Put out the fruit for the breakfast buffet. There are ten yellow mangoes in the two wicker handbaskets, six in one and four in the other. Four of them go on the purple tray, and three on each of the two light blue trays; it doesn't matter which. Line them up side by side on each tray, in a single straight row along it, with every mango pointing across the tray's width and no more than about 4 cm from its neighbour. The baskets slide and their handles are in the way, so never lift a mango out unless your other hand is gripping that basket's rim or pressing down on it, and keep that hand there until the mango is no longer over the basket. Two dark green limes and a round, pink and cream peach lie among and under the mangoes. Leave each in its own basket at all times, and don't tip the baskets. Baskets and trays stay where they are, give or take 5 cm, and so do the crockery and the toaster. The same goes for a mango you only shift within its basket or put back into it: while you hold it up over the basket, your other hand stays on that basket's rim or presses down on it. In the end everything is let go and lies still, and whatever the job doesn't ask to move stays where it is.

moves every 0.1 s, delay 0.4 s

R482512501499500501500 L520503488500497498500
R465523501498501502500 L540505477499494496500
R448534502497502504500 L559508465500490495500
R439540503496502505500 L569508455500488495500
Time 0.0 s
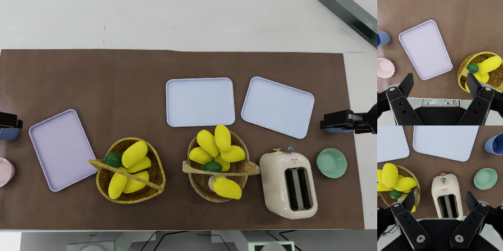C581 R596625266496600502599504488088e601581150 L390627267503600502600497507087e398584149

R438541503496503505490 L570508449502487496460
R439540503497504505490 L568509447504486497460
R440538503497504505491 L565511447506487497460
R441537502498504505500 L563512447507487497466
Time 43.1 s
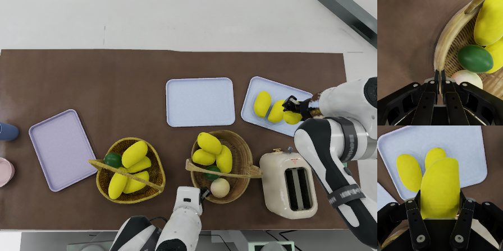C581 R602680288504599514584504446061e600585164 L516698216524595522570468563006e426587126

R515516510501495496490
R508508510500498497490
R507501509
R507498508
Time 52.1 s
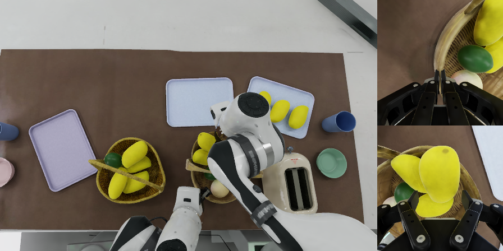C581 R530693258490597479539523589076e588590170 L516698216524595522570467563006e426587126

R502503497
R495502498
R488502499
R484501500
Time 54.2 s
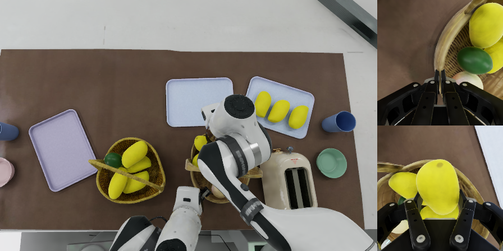C581 R524695258490597478540524589063e585591173 L516698216524595522570468564006e426587126

R501502501
R501502501
R501501501
R501501501
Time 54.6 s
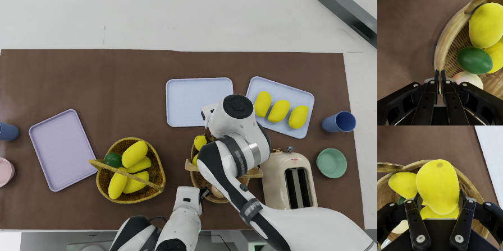C581 R524695258491597479540523589063e585592173 L516698216524595522570468564006e426587126

R503492498
R506483494
R509471492500502500490
R512460490500503500490
R517451500498514499490
R522446510496523499490
R523454526494532498490
R521463537493537499490
R515479546492540499490
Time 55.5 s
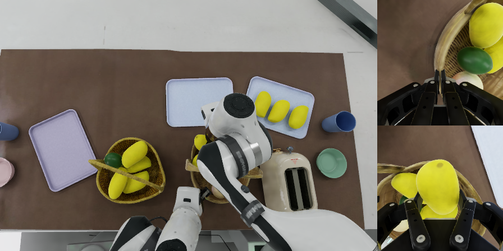C581 R523693258491597479541522588063e585591172 L516698216524595522570468563006e426587126

R508491552492541500490
R504502557492541499490
R502508559491541499490
R501512558490540499490
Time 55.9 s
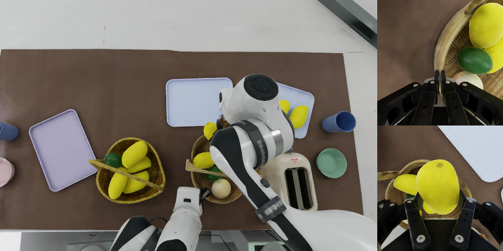C581 R531680268489598482570520569063e587592174 L516698216524595522570468563006e426587126

R501513557490540499490
R501522553491538499490
R500531549492536499490
R498526533494525501490
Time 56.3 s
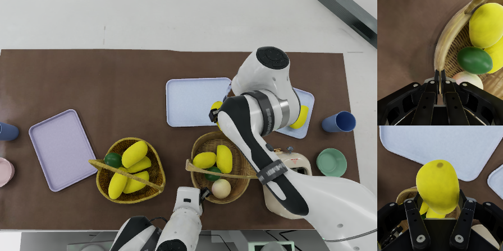C581 R535683286486598483593519531063e585601186 L516698216524595522570468563006e426587126

R495518519495514502490
R494503506497506503490
R494492500498503504490
R495484496498501504490
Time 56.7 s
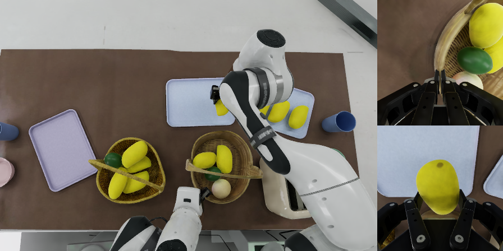C581 R537692300484597483599515494063e583615199 L516698216524595522570468563006e426587126

R495481495499501504490
R496482495498500504490
R496483494498500504490
R496484494498500504490
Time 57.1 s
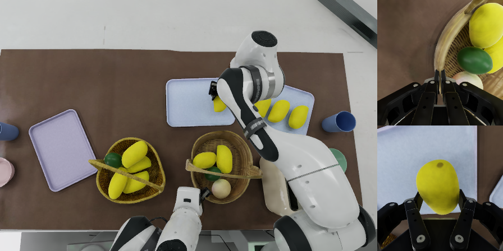C581 R537702306484597482597513481063e582625205 L516698216524595522570468563006e426587126

R496485494498500504490
R498486495499500503490
R500489495
R501493496
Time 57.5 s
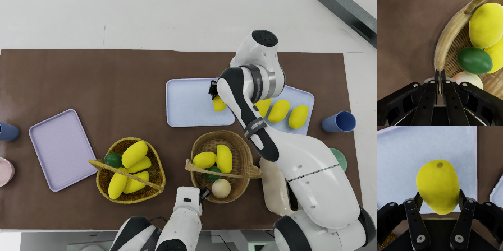C581 R537701307483597482597514481063e582625205 L516698216524595522570468563006e426587126

R501497496
R501500496
R501503497
R501503497
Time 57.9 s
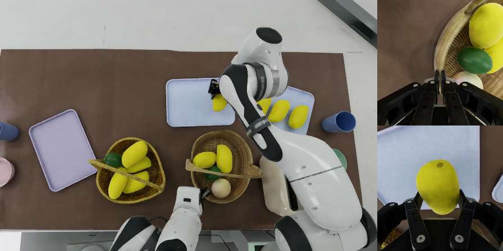C581 R536698306480596482596516479063e582624204 L516698216524595522570467563006e426587126

R501502498
hold
hold
R500499503
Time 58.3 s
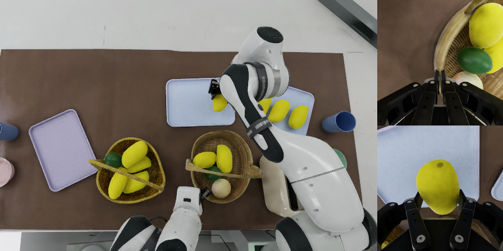C581 R536697305480596481597516480063e582624204 L516698216524595522570467563006e426587126

R499500503
R499501503
R499501502
hold
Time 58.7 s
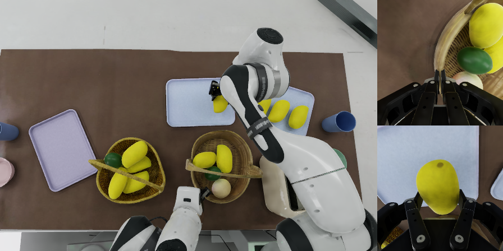C581 R536697304480596480597516480063e582623204 L516698216524595522570467563006e426587126

hold
R500511501500498500490
R500522501
R499526501500497500490
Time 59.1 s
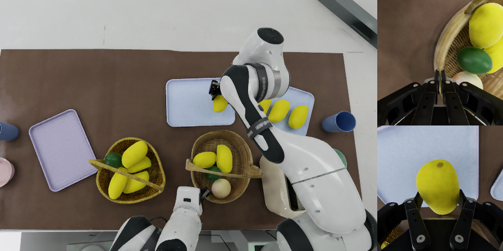C581 R536697305480596481597516480063e582623203 L516698216524595522570467563006e426587126

R499527501500497499490
R498521502
R499515503
R499510503
R500507503
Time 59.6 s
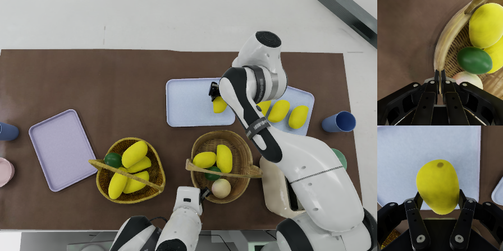C581 R536701305480596481597516482063e582623204 L516698216524595522570467563006e426587126

R500505503500499499514
R500505503500499499509
R500504503500499499509
R500504503500499499506
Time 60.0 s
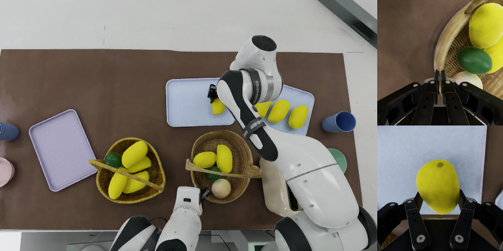C581 R536705304480596480597516483063e582624204 L516698216524595522570467563006e426587126

R500504503
R500504503
R500503504
R501502504
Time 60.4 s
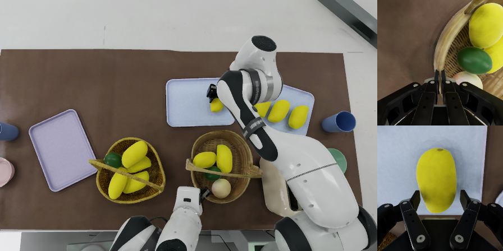C581 R536706304480596480597516484072e582624204 L516698216524595522570467563006e426587126

R501500503
R502499502
R502499500
R503487499
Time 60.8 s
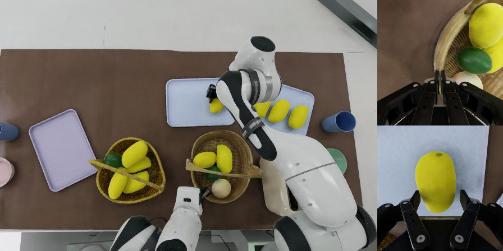C581 R536707305481596480597516484071e582625204 L516698216524595522570467563006e426587126

R505476500
R507460496499500499500
R509449493498500498500
R510446476495500495500
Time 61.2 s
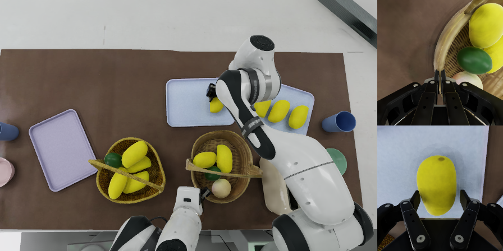C581 R536707306481596481598516485071e581626205 L516698216524595522570467563006e426587126

R510447460492500492500
R507456444488498491500
R504465434486496490500
R503478427483495491500
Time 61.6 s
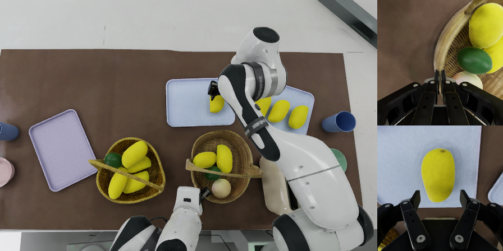C581 R537697304483596479598514487071e581625205 L516698216524595522570467563006e426587126

R505489423482495492500
R505505428480497490500
R505516435480499488500
R503528447483501486500
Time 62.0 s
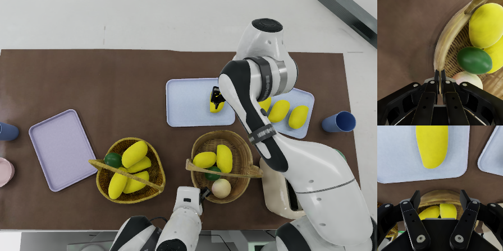C581 R539683290492594467599505491071e581620202 L516698216524595522570467563006e426587126

R500536457486501486500
R500534469491501490500
R501528476494501494500
R503517482497502497500
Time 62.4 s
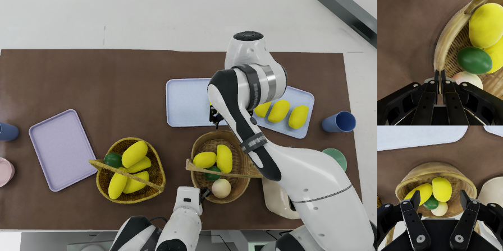C581 R539684272503586449600494496071e578617199 L516698216524595522570467563006e426587126

R504509487
R503503491
R502500492
R502499493
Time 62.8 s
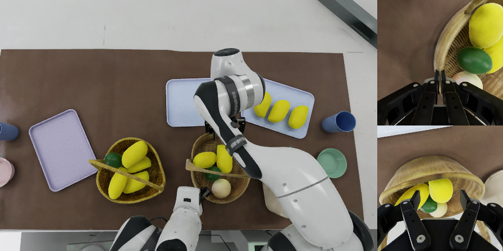C581 R539694263512579440599484498071e575620199 L516698216524595522570467563006e426587126

R502498493
R502498493
R503499491
R503501489
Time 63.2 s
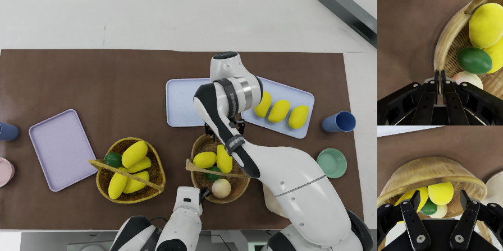C581 R539696262512579439598483498071e575620199 L516698216524595522570467563006e426587126

R504505489
R503508491
R501509495
R500507498
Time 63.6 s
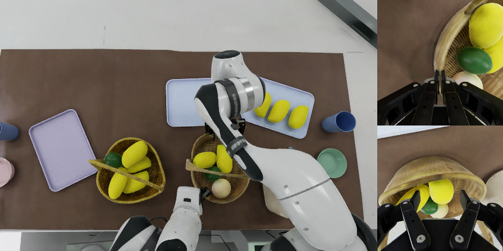C581 R539693263511581442599483496071e576617198 L516698216524595522570467563006e426587126

R499503501
R498500503
R498499503
R497499503
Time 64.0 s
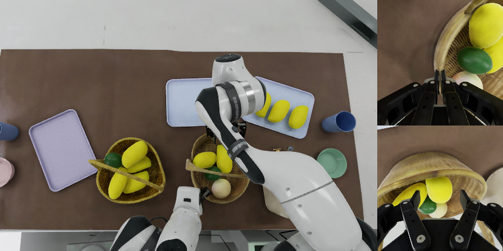C581 R540695260512580441598482496071e576615196 L516698216524595522570467563006e426587126

R497499503
R497499503
R498500503
R498501502
R499502501
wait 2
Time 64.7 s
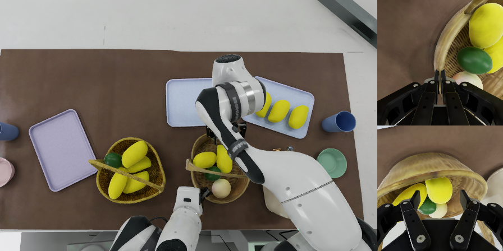C581 R540695260511580441598483496071e576615197 L516698216524595522570468563006e426587126

hold
R500498499
R500497498
R500497498
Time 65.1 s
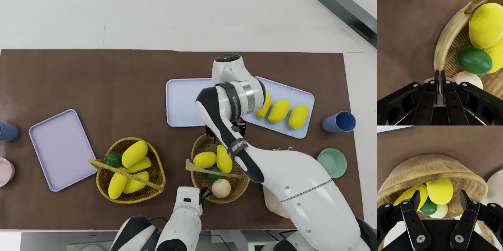C581 R540695261511580441598483496071e576616197 L516698216524595522570468563006e426587126

R500498498
hold
hold
hold
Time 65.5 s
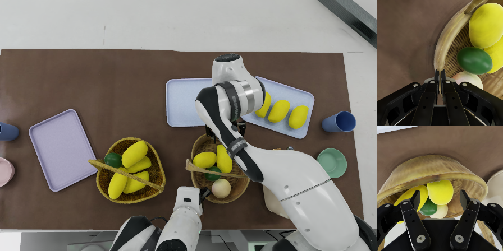C581 R540695261511580441598483496071e576616197 L516698216524595522570468563006e426587126

R500501498
R501503497
R503514489
R505525480
R505528478
R505525477
R505515480
R505514484
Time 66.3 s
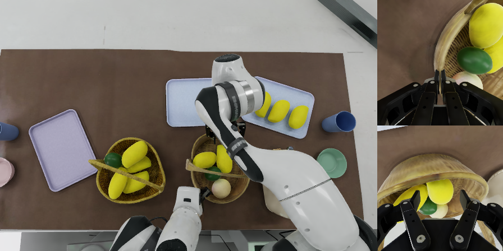C581 R540696260511579440598483496071e576616197 L516698216524595522570468563006e426587126

R505509488
R504506491
R503503493
R503502494
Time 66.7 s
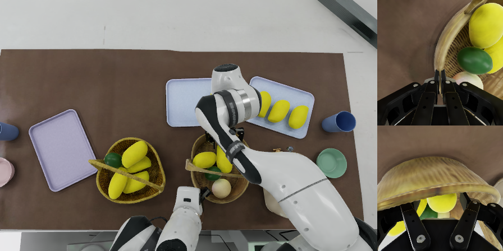C581 R540703256511578438598483496071e577614196 L516698216524595522570468564006e426587126

R504501486503499500505
R505501477503499500505
R506500471503499500505
R507498467
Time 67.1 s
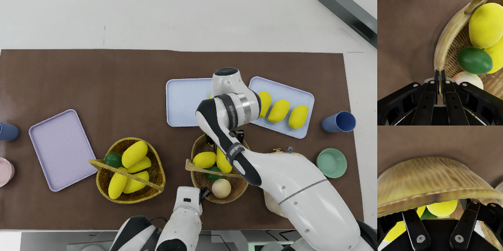C581 R541705254511578438598482495071e577612195 L516698216524595522570468564006e426587126

R507498467
R506498469
R505500475
R504501480
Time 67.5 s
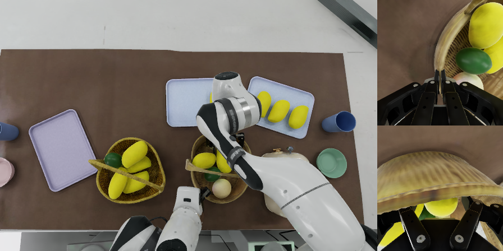C581 R541705250511578438598483496077e578609192 L516698216524595522570468564006e426587126

R503502485502500500460
R502502489502500500460
R502503493503500500460
R502503494503499500460
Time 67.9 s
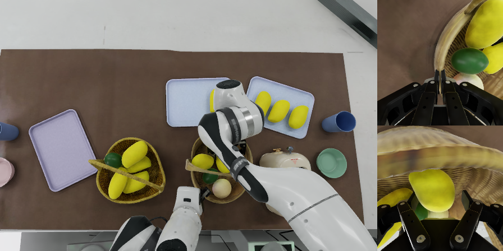C581 R542704244511578439598482496077e579604188 L516698216524595522570468564006e426587126

R502503494503499500460
R502503494503499500460
R502502494503499500460
R503502495
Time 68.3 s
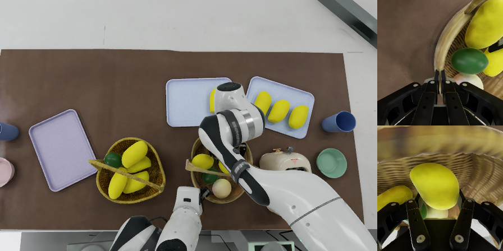C581 R543704242511578438598482496060e579603187 L516698216524595522570468564006e426587126

R503502496
R504502498
R504502500
R503502500
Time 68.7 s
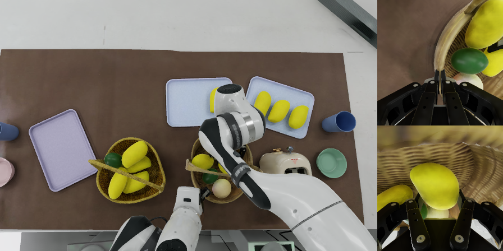C581 R542704242511579440598483495060e580602185 L516698216524595522570468564006e426587126

R503502501
R502502501
R502502501
R502502501
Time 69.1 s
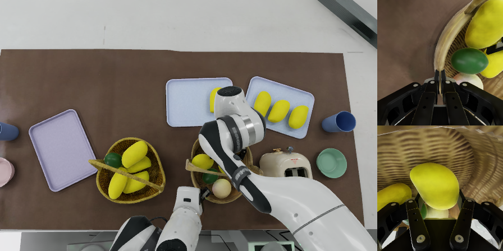C581 R542704241511580441598483496060e580600184 L516698216524595522570468564006e426587126

R502502501
R502502501
R502502501
R502489501
R502476501
R499459508502499501490
R494444515505497503490
R486440530511495506490
R481443541516493508490
R477453551519492509490
R474464559520492509490
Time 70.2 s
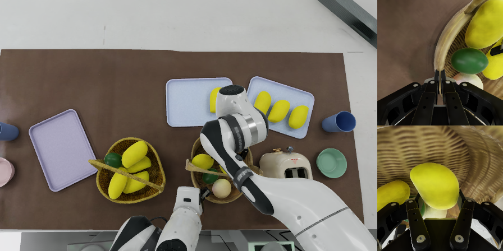C581 R543701242511580442598483495060e580599183 L516698216524595522570468564006e426587126

R471474564518493509490
R469481568516494509490
R467489571516496509490
R465495574517497509490
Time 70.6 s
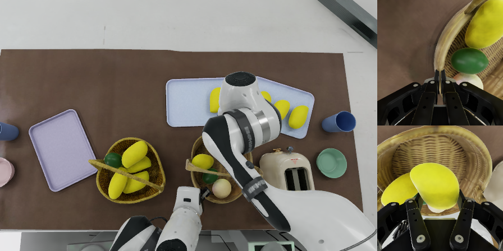C581 R538686253505590456600492497060e582596179 L516698216524595522570468564006e426587126

R466504575512496509490
R468509575507494508490
R471519570501492506490
R478519554498494505490
